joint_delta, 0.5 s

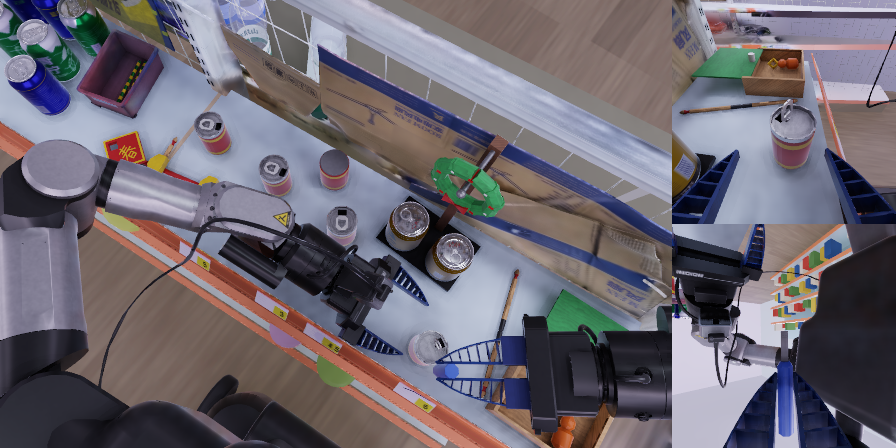R joints -63 -74 44 -88 -159 93 3, 269 -106 254, -48 81 -33, -86 -51 -1, 15. L joints -69 64 -84 -111 -14 -19 11, 320 -55 64, 0 -93 -36, -100 -2 3, 84. Camera 201 4 843, 25 15 -96, 52 -85 0

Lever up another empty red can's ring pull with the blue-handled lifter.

R500500500500500500500485 L576629561325486650462501
